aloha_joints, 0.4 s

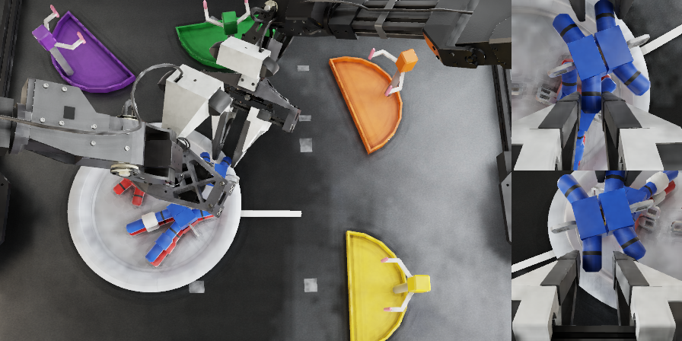R joints -32 47 -10 68 82 -125, 78 43 63, -85 37 -37, 42 91 -5, 23. L joints 2 5 28 5 46 -63, 27 84 94, 6 -20 -98, -48 -87 15, 14. Camera -160 2 802, 28 0 -96, 0 -100 0
[0.031, 0.088, 0.488, 0.080, 0.808, -1.091, 0.21, -0.551, 0.818, -0.171, 1.182, 1.436, -2.178, 0.35]

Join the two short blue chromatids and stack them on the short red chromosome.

[0.031, 0.088, 0.488, 0.080, 0.808, -1.091, 0.00, -0.579, 0.809, -0.178, 1.159, 1.466, -2.171, 0.36]
